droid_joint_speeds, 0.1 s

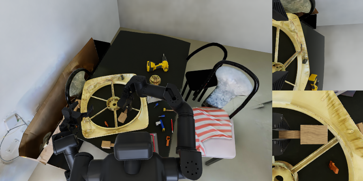R joints -103 -12 116 -71 -28 -8 74, 462 45 110, -15 8 -98, 48 88 0, 18. L joints 4 13 34 -143 9 63 -43, 481 329 220, 92 -28 -27, -29 -96 2, 108. Camera -105 -22 1185, 57 -1 -82, -4 -100 -2

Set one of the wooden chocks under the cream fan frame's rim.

[0.21, -0.05, -0.25, 0.00, 0.31, 0.08, 0.13, 1.00, 0.00, 0.00, 0.00, 0.00, 0.00, 0.00, 0.00, 0.00]
